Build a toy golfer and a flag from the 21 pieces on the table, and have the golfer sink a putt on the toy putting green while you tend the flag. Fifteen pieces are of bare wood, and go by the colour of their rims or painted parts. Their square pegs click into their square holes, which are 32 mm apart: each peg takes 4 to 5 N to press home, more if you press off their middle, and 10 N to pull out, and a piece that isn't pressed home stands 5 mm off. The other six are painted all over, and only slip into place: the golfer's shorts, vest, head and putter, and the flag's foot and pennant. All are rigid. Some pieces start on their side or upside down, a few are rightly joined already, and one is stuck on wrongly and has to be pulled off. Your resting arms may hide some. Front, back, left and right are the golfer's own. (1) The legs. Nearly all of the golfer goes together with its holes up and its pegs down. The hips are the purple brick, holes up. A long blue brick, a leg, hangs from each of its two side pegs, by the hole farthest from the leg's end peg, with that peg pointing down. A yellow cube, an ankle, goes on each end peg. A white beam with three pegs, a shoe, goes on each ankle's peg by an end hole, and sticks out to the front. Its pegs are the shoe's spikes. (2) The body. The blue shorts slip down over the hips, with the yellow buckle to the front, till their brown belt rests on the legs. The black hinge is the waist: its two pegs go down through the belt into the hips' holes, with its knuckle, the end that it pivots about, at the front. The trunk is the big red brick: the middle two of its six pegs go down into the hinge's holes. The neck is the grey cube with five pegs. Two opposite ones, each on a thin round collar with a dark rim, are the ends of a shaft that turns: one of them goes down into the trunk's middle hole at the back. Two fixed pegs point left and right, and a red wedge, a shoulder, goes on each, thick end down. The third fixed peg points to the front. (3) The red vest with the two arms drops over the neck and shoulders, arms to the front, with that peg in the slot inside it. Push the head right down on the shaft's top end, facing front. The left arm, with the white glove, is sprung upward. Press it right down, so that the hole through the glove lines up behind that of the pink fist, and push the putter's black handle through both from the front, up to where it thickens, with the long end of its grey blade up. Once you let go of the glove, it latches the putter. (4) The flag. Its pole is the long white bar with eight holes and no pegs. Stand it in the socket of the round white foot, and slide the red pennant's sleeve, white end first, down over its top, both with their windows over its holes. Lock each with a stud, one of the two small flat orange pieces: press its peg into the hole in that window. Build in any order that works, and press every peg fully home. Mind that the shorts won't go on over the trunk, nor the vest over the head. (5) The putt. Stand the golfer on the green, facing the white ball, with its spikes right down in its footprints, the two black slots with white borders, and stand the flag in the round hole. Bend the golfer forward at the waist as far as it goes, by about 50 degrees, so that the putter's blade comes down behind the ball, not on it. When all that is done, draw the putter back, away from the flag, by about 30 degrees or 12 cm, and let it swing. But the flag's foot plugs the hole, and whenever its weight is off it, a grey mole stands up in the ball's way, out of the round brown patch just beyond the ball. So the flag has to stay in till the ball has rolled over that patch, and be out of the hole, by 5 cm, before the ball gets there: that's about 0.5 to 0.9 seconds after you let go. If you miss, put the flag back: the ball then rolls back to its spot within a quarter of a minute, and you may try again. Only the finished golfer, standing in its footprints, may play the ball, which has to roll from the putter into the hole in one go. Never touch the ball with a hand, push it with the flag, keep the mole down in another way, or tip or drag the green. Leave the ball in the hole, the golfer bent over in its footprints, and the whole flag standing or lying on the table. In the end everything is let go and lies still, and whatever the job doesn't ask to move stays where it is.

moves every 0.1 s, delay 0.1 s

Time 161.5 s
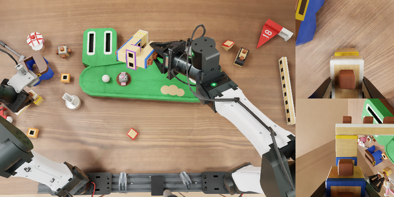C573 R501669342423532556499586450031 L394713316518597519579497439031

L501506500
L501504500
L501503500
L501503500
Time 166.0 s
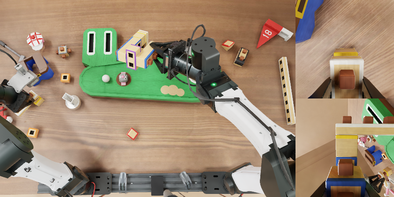C573 R501669342423532556499586450031 L395712315519597518580496440031

L498494501
L498494501
L498494501
L498494501
L498494501
L498494501
L498495501
L498495501
L498495501
L498495501
L498495501
L498495501
L498495501
L499495501
L499496501
L499498501
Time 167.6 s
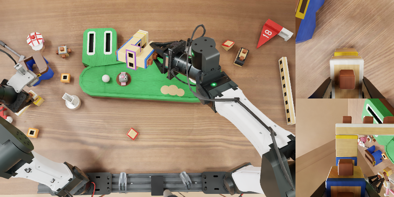C573 R501669342423532556499586450031 L395711316518597519580497440031

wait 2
L499503499
L499506499499501500490
L499508498
L499511496498501498490
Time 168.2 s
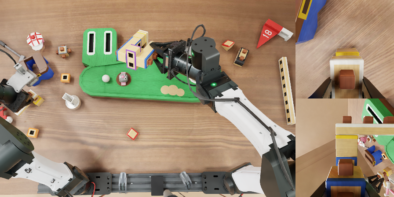C573 R501669342423532556499586450031 L394711316517597519580498440031

L500512496498501498490
L501514496497501498490
L502516497497502498490
L502516497497502498490
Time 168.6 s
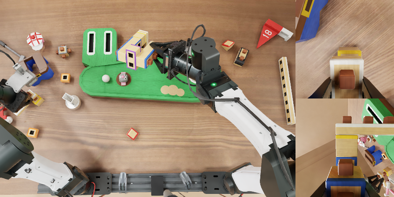C573 R501669342423532556499586450031 L393711316517597520580498441031

L503516496497501497490
L504516495497501497490
L504516495496501497490
L505516494496501497490
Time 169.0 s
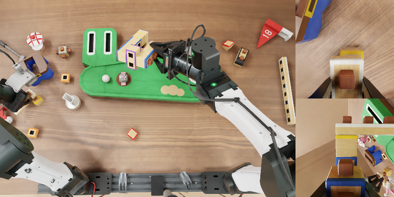C573 R501669342423532556499586450031 L393711316516597520580499440031

L504515495496501497490
L504515495496501497490
L504515495496501497490
L504515495496501497490
L504515495496501497490
L504513495497501497490
L503508497
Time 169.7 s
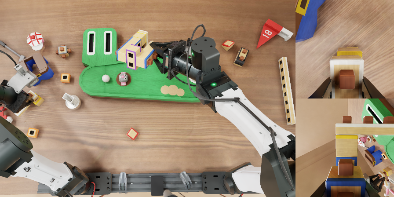C573 R501669342423532556499586450031 L394713316517597518580497440031

L502506498
L502506497
L502506498
L502506498
L502506498
L502506498
L502506498
L502505497
L502505497
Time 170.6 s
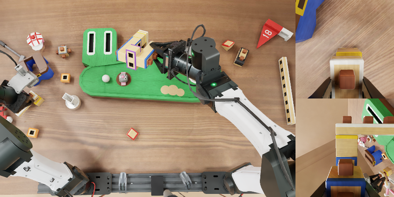C573 R501669342423532556499586450031 L394714316518597519580497440031

L503505498
L504504499500500499490
L506504498
L508504497
L509504497
L509505497499499497490
L508505496498499497490
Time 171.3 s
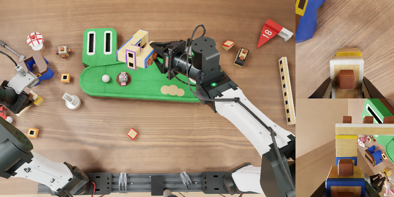C573 R501669342423532556499586450031 L394714316517596520580498440031

L508505496498499497490
L506505497498499498490
L503505497498499499490
L503505497
L504505497
L504505497
L504505497
L504505497
L504505498
L505505498
L504505497
L504496497
L504488498
L502480500499499500490
L499471502
L495476507503499504490
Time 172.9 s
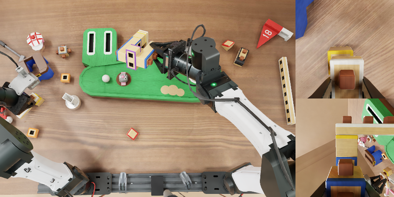C573 R501669342423532556499586450031 L396712313521597515580492440031

L493483510505499505490
L494488509505499505490
L495491508504499504490
L497494506504499503490
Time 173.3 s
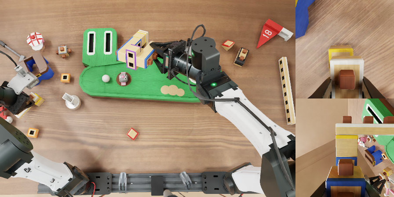C573 R501669342423532556499586450031 L395712314520597516580494440031

L498495505503499502490
L500494503
L500493504
L500493504
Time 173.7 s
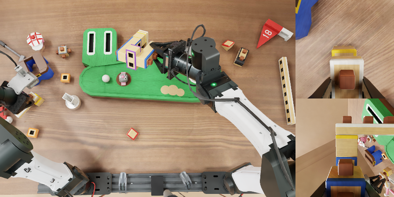C573 R501669342423532556499586450031 L395712314519597517580495440031

L500492504
L500493504
L500492504
L500492504
L500493504
L500493504
L500492504
L500492504
L501492504
L500492504
L500493504
L500492504
L500492504
L500492504
L501492504
L501492505
L500493504
L499493504
L499493503
L499492503
L499493504
L500493504
L499495504
L499498505502500502490
L499498505
L500498503
L501497502
